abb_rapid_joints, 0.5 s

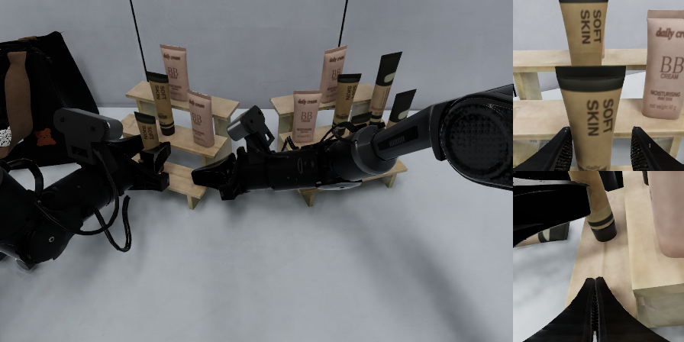R joints 24 145 -89 -75 -53 56, 435 68 54, 17 94 -29, 91 -26 -31, 0. L joints -16 125 -44 6 -66 0, 457 140 97, 91 -39 -18, -39 -92 0, 40. Camera 29 -13 439, 74 -2 -68, -1 -100 1
T_ROB_R: MoveAbsJ [24.4,144.9,-88.9,-74.6,-52.7,55.7], vmax, fine, tool0;
T_ROB_R: g_MoveTo 0.0;
T_ROB_L: MoveAbsJ [-16.3,125.2,-44.2,6.0,-65.8,0.3], vmax, fine, tool0;
T_ROB_L: g_MoveTo 39.9;

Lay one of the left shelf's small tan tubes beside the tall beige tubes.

T_ROB_R: MoveAbsJ [24.4,145.4,-88.4,-75.1,-51.1,55.5], vmax, fine, tool0;
T_ROB_L: MoveAbsJ [-16.3,124.2,-44.2,5.2,-64.4,0.5], vmax, fine, tool0;
T_ROB_L: g_MoveTo 0.0;
